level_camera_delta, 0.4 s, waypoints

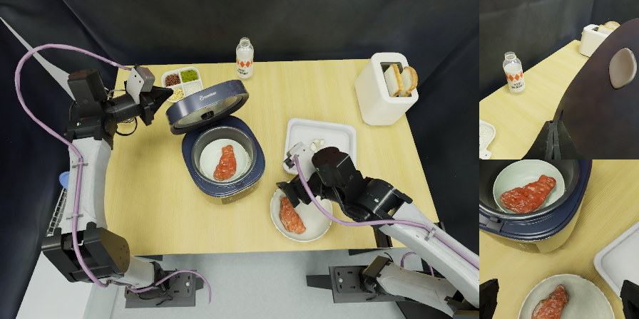R 128 680 249, -48 73 49, 73 1 69, 89. L -194 570 433, 76 28 59, 61 -1 -79, 0. Camera 939, -2 92 39, 100 2 0

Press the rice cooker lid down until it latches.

R501501499499500499501 L528516455492493509500
